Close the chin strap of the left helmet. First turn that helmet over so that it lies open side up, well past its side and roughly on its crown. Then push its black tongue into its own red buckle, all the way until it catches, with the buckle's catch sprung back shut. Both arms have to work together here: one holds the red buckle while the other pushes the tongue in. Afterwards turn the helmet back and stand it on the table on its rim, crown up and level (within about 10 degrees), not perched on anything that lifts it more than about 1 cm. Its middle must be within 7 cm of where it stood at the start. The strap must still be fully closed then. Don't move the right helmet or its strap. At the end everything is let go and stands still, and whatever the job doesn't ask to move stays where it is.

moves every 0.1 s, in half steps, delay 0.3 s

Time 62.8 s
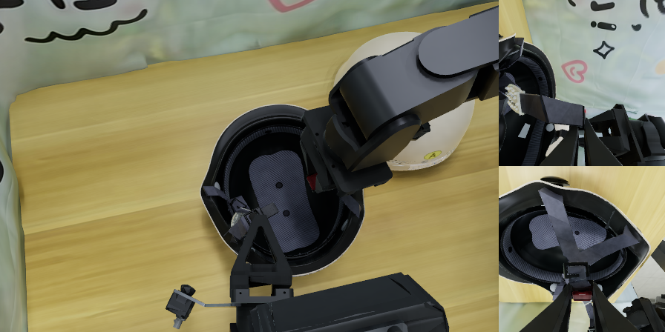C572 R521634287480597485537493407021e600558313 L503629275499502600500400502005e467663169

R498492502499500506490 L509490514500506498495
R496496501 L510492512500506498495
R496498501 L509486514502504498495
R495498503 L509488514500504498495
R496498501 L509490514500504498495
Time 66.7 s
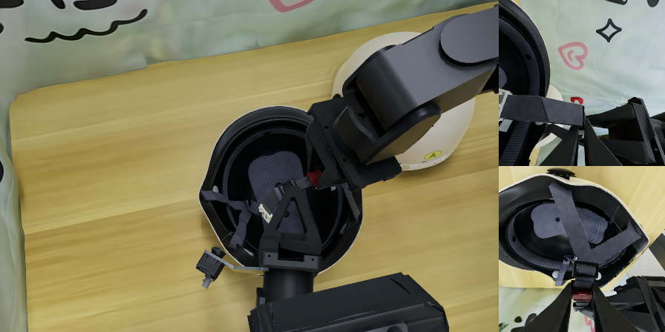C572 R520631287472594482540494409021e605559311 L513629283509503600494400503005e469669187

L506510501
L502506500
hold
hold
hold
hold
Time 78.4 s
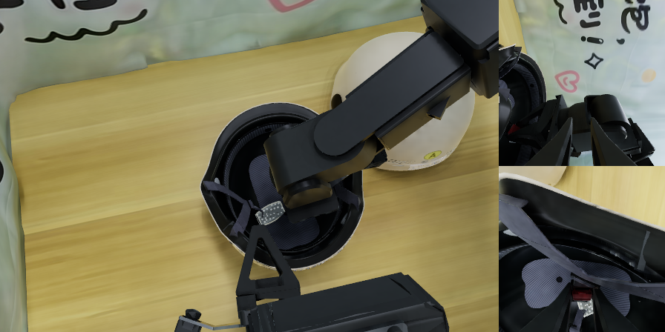C572 R522658289521598506526500404021e568570323 L502625270487497599500400497018e461666178

R496506499
R496504499
R498504500
R498504500
R496504499500500502530
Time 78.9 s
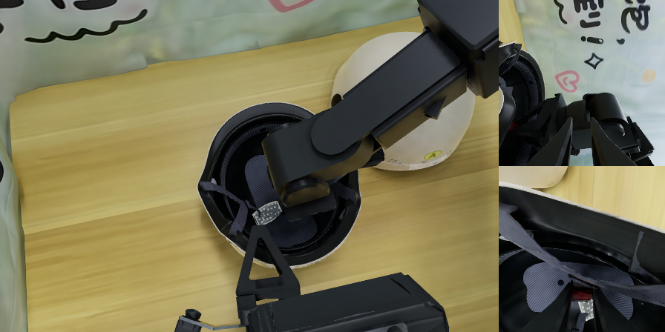C572 R521659290521598506526501403021e567570323 L502625270487497599500400497018e461666178

R496504499500500502530
R500502500500500498523
R502498502500500498505
hold
hold
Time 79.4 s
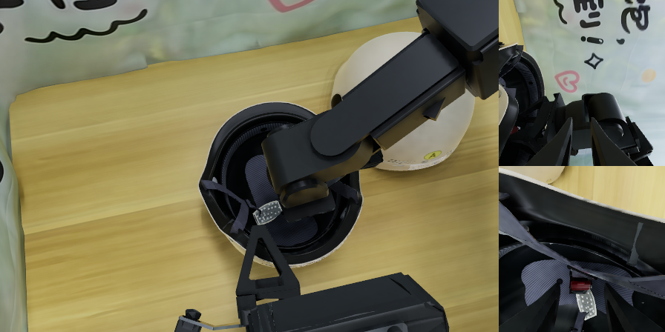C572 R521660290520598506526500403047e567571323 L502625270486497599500400497018e461666178

hold
R498478500
R496458499
R492432492500502508500
R492418480499504512500
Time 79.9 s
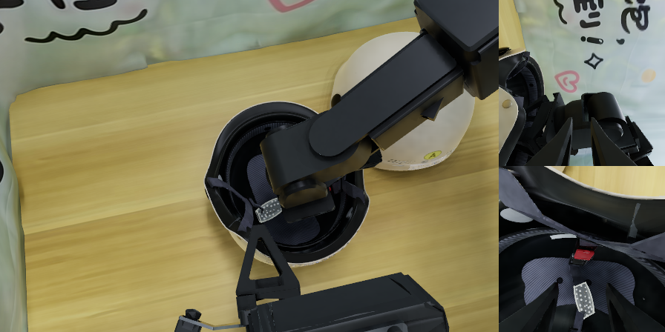C572 R521660290521598506526500403049e567570323 L502625270486497599500400497018e461666178

R500410463496504516500e529420482
R505406460496508520500e536410475
R509434479503502513500
R509474488501498506500
R508500490
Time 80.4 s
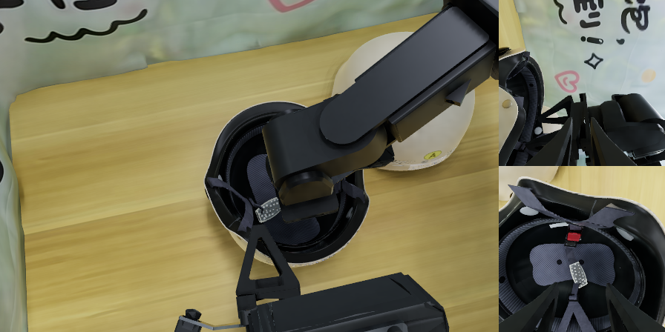C572 R519644286515599502520499402049e569560321 L502625270486497599500400497018e461666178

R506500491
R506500493
R506500493
R508500494
R505500497
hold
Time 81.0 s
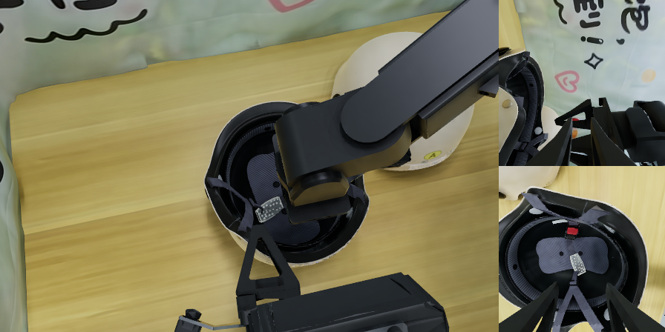C572 R519638284511599504519501402049e572553319 L502625270486497599500400497018e461666178

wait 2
L496500501e503498497
L483506504498494502500e506494483
L461512508496488501500e512486466
L443518508494484501500e518478449
L423526505493478505500e519470435
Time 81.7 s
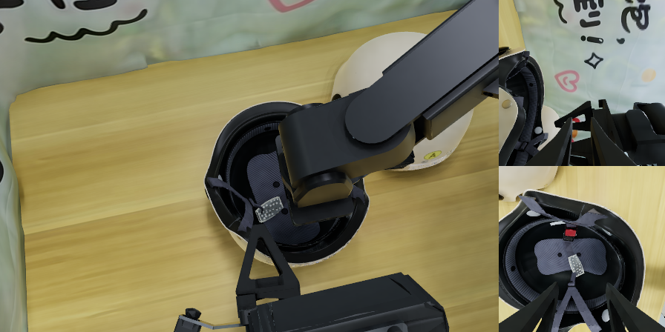C572 R520638284511599503519501402049e573553319 L502626271486497599501400497018e461666177

L410532498492476508500e523462425
L402538488489474514500e526452420
L397542477486474517500e529446416
L396540469483476519500e530440421
L399536459483478521500e529436425
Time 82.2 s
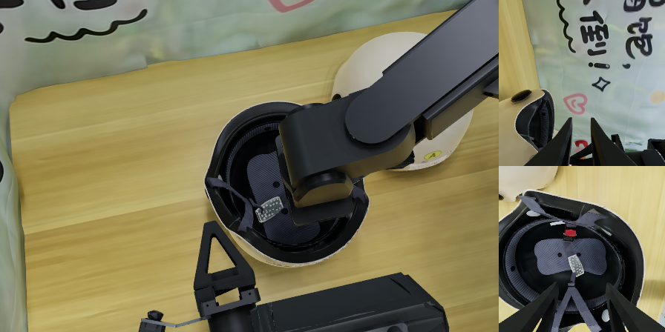C572 R520638284511599503519501402049e573553319 L485631272472501596505400502018e466659163

L406526452485482523500e527436432
L417522451483486523500e526438440
L432516456483490519500e523448454
L450508466489492514500e517460469
L470502479494494509500e510476482
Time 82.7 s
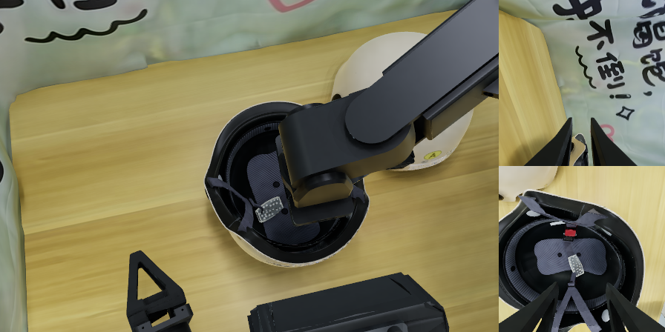C572 R520638284511599503519501402049e573553319 L462640263456507589521404518018e473644144

L488500491e504490493
L497498497
hold
hold
hold
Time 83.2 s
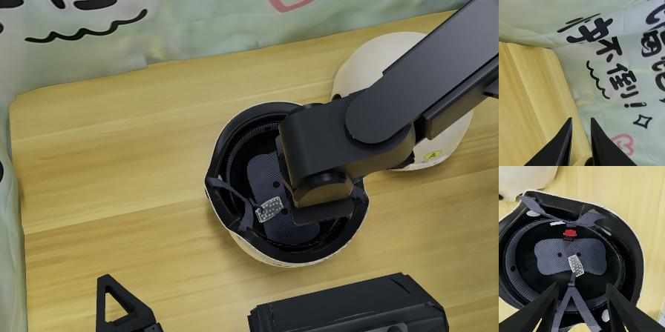C572 R520638284511599503519501402049e573553319 L453642257451510586528407526018e476636138

R499502469499496506506
R499504438497492512506
R501506420495484513500
R500520420495482511500e439522509
R497532430496484509500e430534509
R505528450496486501500
R507534469496492499500
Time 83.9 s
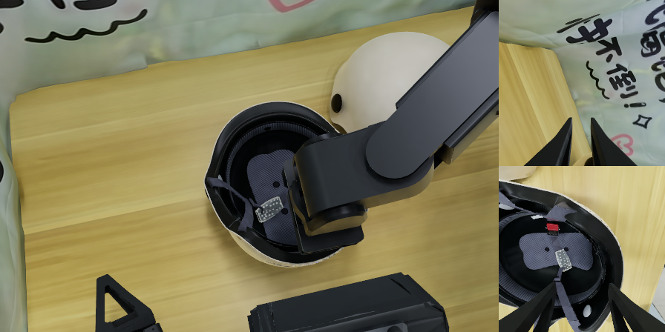C572 R519639275502600502520501402054e570557320 L453642257451509586528407526018e476636138

R500536490
R503538488499494496500
R500524492e488536506
R496520499e497536505
R494522499
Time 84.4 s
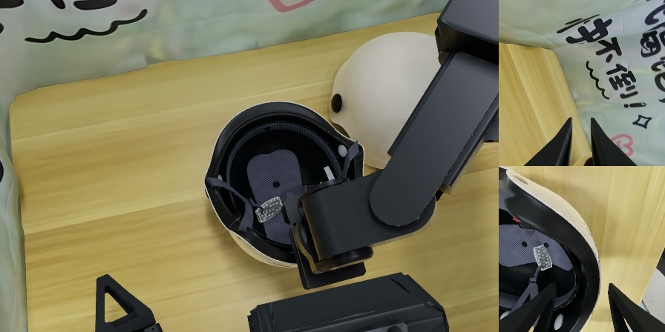C572 R520647267498600500526500403054e561564322 L453642257451509586528407526018e476636138

R493522505
R494520509
R495522505e503536503
R494520507e507542504
R493522503
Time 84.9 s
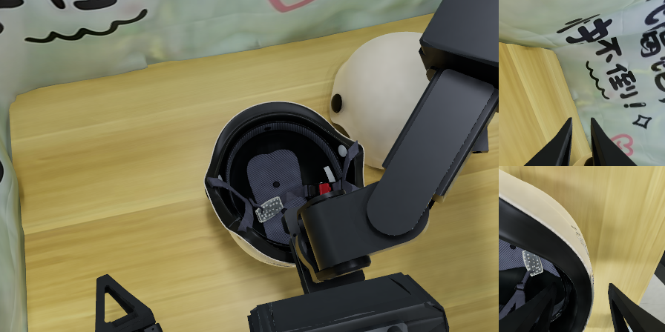C572 R520651265499600499528499404054e560570322 L453642257451509586528407526018e476636138

R491510512
R493506513
R493504513
R493504513
R493504511
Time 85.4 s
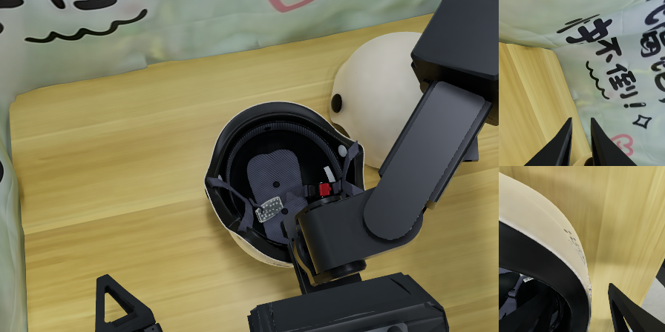C572 R521654264499600498529499404054e560577323 L453642257451509586528407526018e476636138

R493504511
R496502507
R497502505
hold
hold
hold
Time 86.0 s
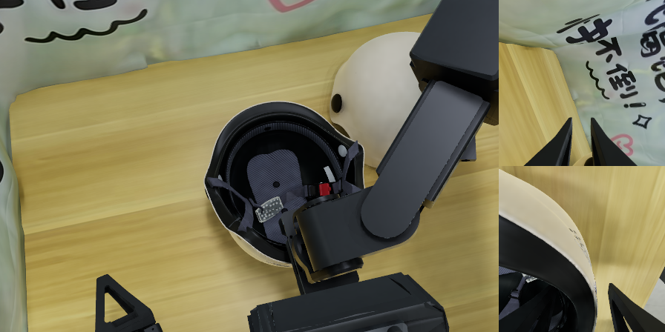C572 R520655265499600499528499404054e560577323 L453642257451509586528407526018e476636138

hold
R500500498500500500460
R501498496500500500460
R501498496500500500460
R501500496500500500479e504512501
R501498494500500500479e504512501
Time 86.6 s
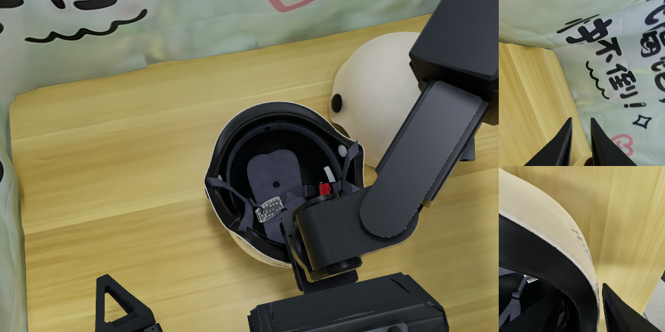C572 R520655266499600499527500404032e560577323 L453642257451509586528407526018e476636138

R499498494498500502479
R500498492
R499498496
R499498496
R499498496
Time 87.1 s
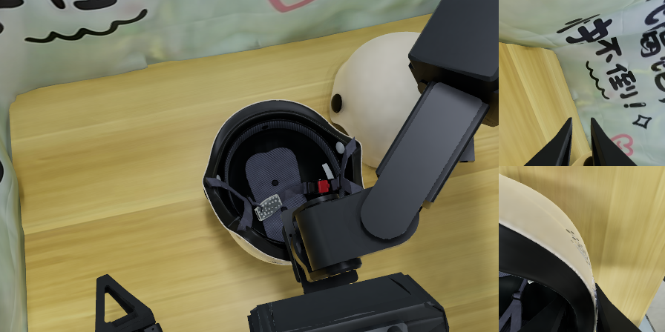C572 R520655266500600501527501404022e560578323 L453642257451509586528407526018e476636138

hold
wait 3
R480474506493508513490
R458448513485516523490
R444438529484522533490
R438444537488524534490
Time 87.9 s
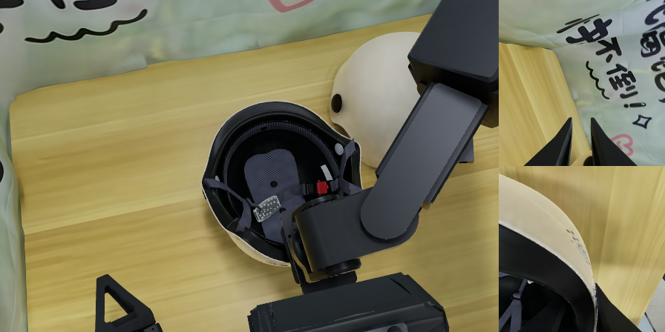C572 R519654265498600499527499404022e562579323 L453642257451509586528407526019e476636138

R440458538487524532490
R442468538485524531490
R446478541483526529490
R447482543485526529490
R447484543485526531490
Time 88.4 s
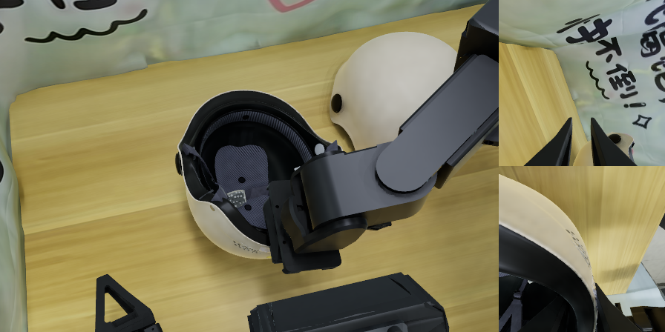C572 R507642267471595485515489402022e578580322 L453642257451509586528407526019e476636138

R452484542483524529490
R453484545483524529490
R453480547485524529490
R457480546485526529490
R459480546485524529490
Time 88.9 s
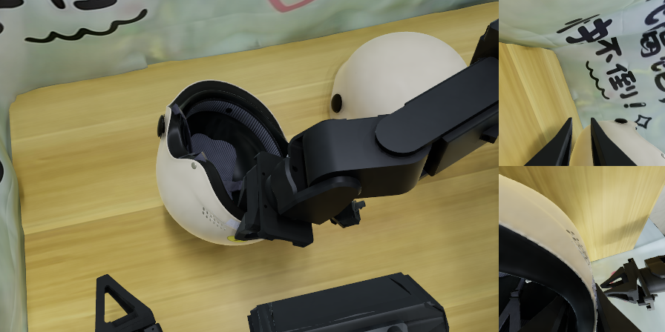C572 R495638273445580476503474404022e589591320 L453642257451509586528407526019e476636138

R463480545483522529490e524534485
R465482545483524529490
R467482548485524529490
R467478546483524531490
R470478544483524529490
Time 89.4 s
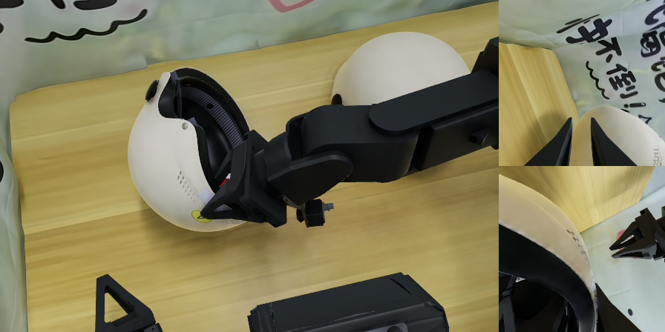C572 R485633279422558477495457410022e595602316 L453642257451509586528407526019e476636138

R473480545483522529490
R474476543483522531490
R475474548485522531490
R477472540485520531490
R478474542483522529490
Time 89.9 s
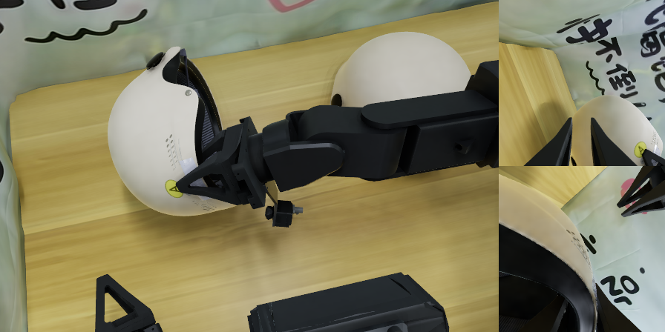C572 R478628286406532485493441419022e598614311 L453642257451509586528407526019e476636138

R478470534483520531490e487538485
R475468529484518533490
R475468527484516533490
R477472530482518533490
R481476529482518533490
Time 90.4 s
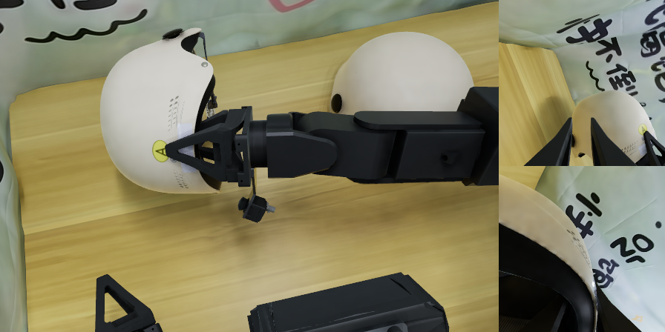C572 R474624296400506501495428431022e599625305 L453642257451509586528407526019e476636138

R484476527482518533490
R486478526482518533490
R486482524484518533490
R489490522484518533490
R488500524482518533490
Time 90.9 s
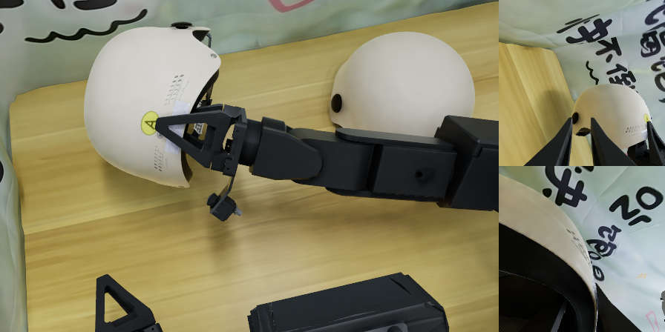C572 R472620302404481519505418443022e595637298 L453642257451509586528407526019e476636138

R493510523482518533490
R493516521483518531490
R494518519485518529490
R495516515488516526490
R493510511489512520490
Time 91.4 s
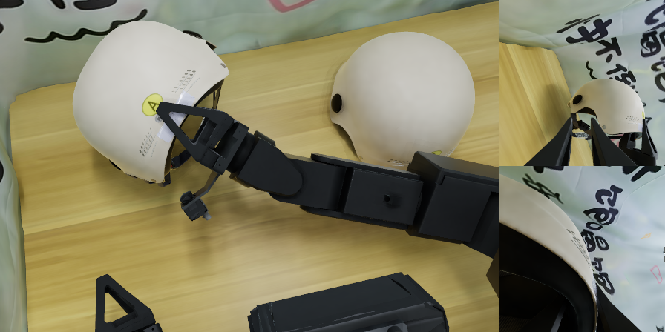C572 R472622307417460539521413455022e589649288 L453642257451509586528407526019e476636138

R496504509492508517490e474514488
R496498507496506518490
R493498505496506516490
R492502500495506515490
R494500501495506515490
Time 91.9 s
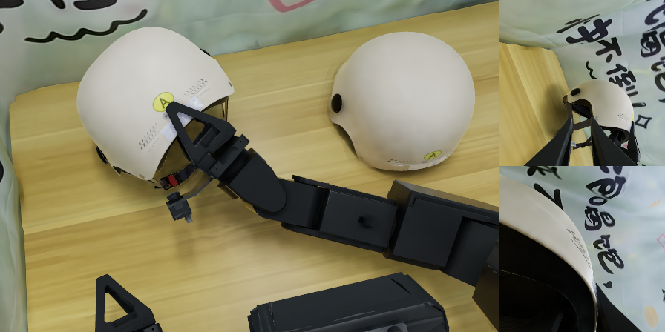C572 R473628311431452554531413462022e583657279 L453642257451509586528407526019e476636138

R494496501498504510490
R490492500
R490492500
R490492500
R490492498
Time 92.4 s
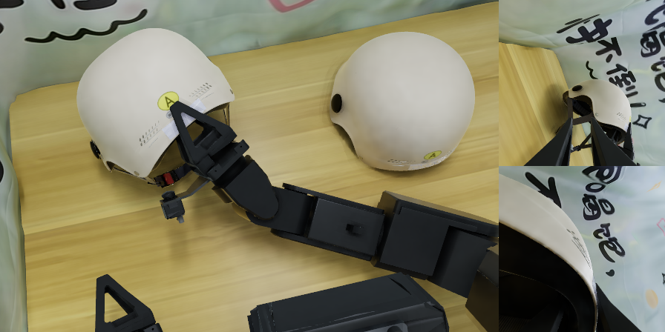C572 R474629312438449559536414464022e580660276 L453642257451509586528407526019e476636138

R490492498
R494492499
R496492499
R498492500
R498492500
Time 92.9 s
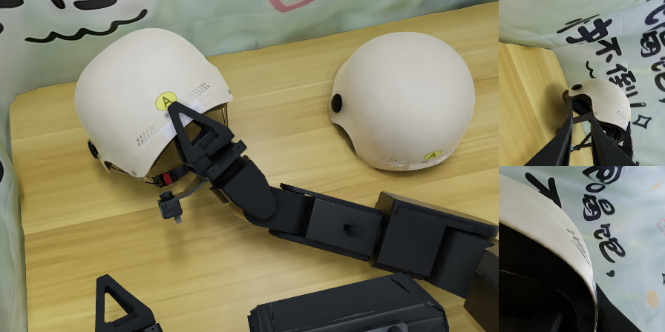C572 R473630312438449559537414464022e579660276 L453642257451509586528407526019e476636138

R500492500
R498494500
R500494500
R500496500
hold
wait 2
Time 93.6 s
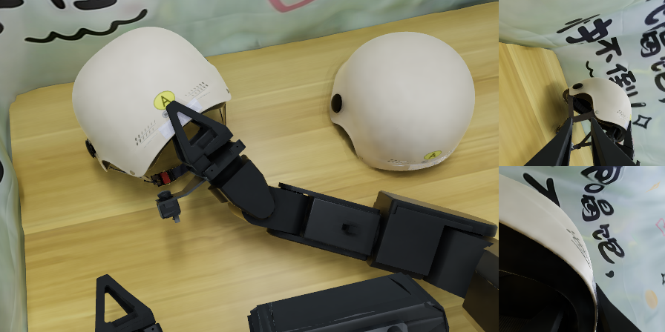C572 R473629312438448559537415463022e579660276 L453642257451509586528407526019e476636138

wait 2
R499502504
R498506508
R495512511
R495516513
R496514509
R498508508
R499504506
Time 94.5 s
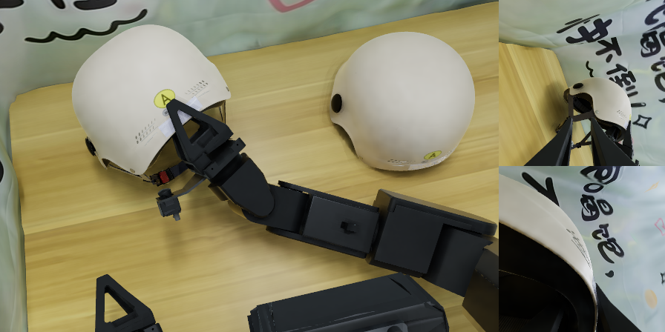C572 R473629312439447559538415463022e579659277 L453642257451509586528407526019e476636138

R499504504
R499504504
R499504504
R499504504
R499504504
R500502502
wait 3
R510500490495500495540
R520496476490500490540
R530492468488498489540
R536502467487498487540
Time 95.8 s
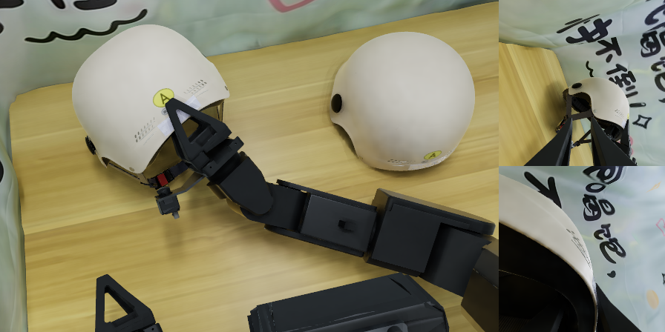C572 R472630313438448559537415463024e579659277 L453642257451509586528407526019e476636138

R534508467485498486538
R533504464485498486526
R530516468485498486510
R529522470487496487500
R527534473487496487500
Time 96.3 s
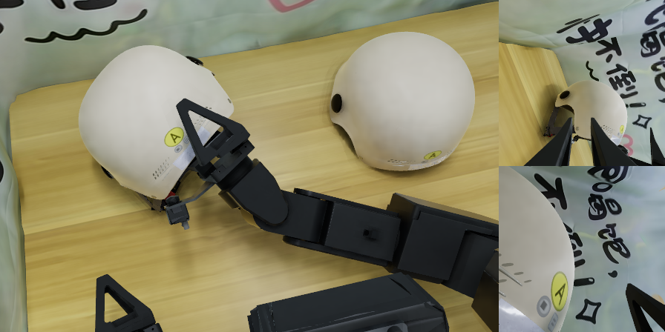C572 R476627309434460564528408472094e584659275 L453642257451509586528407526019e476636138

R526540477487494487500
R527548479489494487500
R527548479490494488500
R520538484494496492500
R518534484495496493500
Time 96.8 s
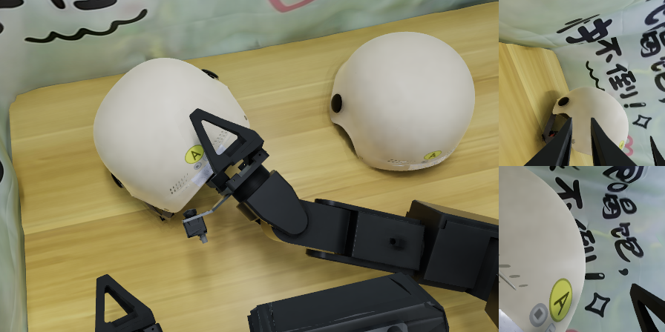C572 R480632306430473566519404482099e591658273 L453642257451509586528407526019e476636138

R518534486495496495500
R522540486495496493500
R517542489494496492500
R514540491494498490500
R514540491496498491500
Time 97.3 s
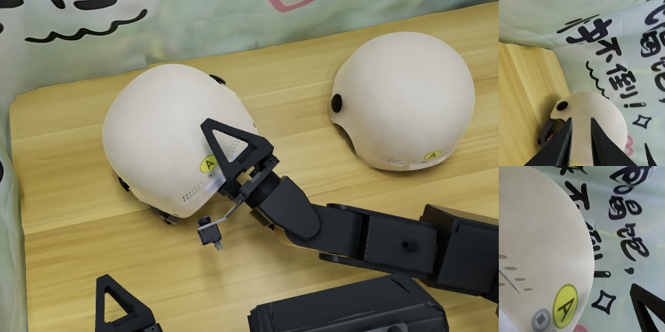C572 R483635305428476565518403484099e595657272 L453642257451509586528407526019e476636138

R516544491496498491500
R516546491494498490500
R514542493494498490500
R512536492495498493500
R510532494495500493500
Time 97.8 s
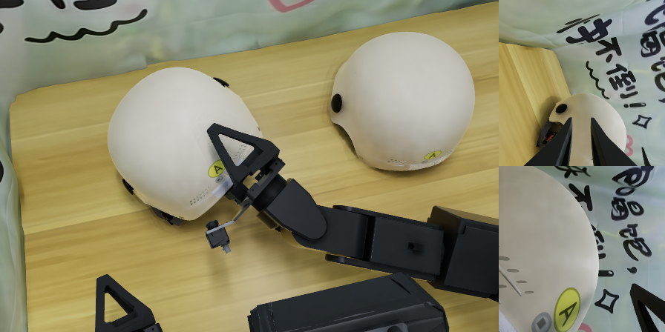C572 R485638304426478563517402486099e598657271 L453642257451509586528407526019e476636138

R508532494495500493500
R508530492495500493500
R508530494495500493500
R508524494497500495500
R504514499
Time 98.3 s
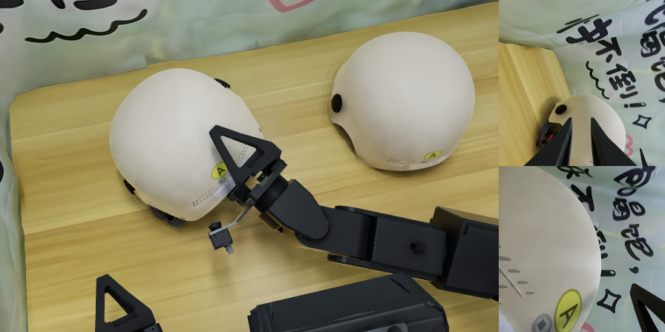C572 R486639304425478563517402486099e599656271 L453642257451509586528407526019e476636138

R502506500
hold
hold
hold
R493518511
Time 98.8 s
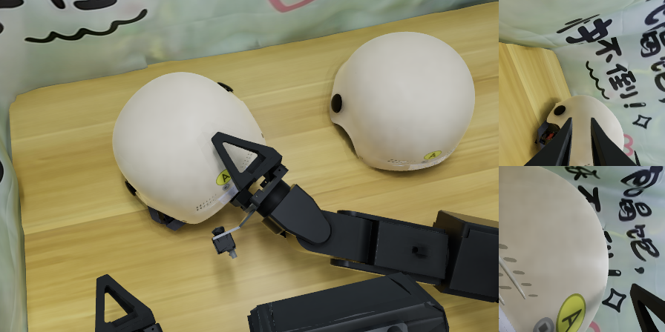C572 R486643303425482563514402488099e600656270 L453642257451509586528407526019e476636138

R485534519
R479546522
R478544518
R475536509
R479536503
